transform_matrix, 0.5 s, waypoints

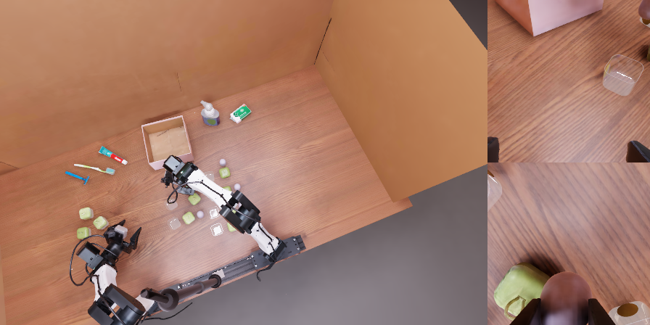R 384 -13 95, 11 14 -98, 86 -52 2, 24. L 301 250 112, 64 -65 -42, -71 -70 1, 69. Camera 3 -113 1429, 28 -11 -95, -37 -93 0
right matrix: 0.505 0.856 0.110 0.384 0.845 -0.516 0.140 -0.013 0.177 0.022 -0.984 0.095; gripper: 0.024
left matrix: 0.296 -0.712 0.637 0.301 -0.292 -0.702 -0.650 0.250 0.910 0.006 -0.416 0.112; gripper: 0.069

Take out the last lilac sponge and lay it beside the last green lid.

right matrix: 0.511 0.854 0.099 0.391 0.843 -0.521 0.136 0.000 0.168 0.014 -0.986 0.072; gripper: 0.022
left matrix: 0.296 -0.712 0.637 0.302 -0.292 -0.702 -0.650 0.250 0.910 0.006 -0.415 0.113; gripper: 0.070
